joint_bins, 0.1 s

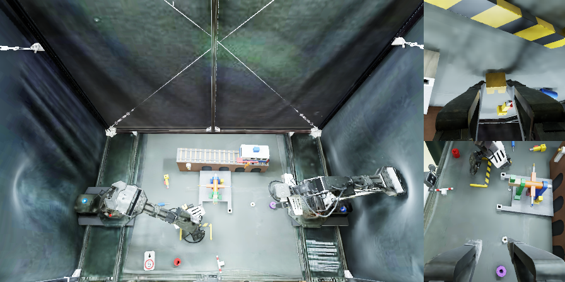R joints 6 -49 35 0 66 0, -27 -236 285, -6 59 -81, 99 12 1, 30. L joints -17 24 15 22 74 33, -11 138 19, 45 25 -86, -47 88 1, 24. Camera -228 7 1228, 44 0 -90, 0 -100 0

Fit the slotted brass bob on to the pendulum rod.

128 128 128 128 128 128 126 127 130 119 129 132 137 43
